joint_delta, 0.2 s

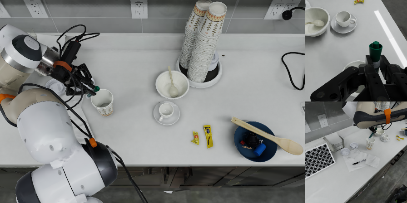R joints 23 36 7 -67 -38 71 -42, 597 138 234, -17 -70 -69, -96 28 -5, 17. Camera 122 -73 1075, 46 -1 -89, 0 -100 1

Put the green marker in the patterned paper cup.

R513582471598443443425484
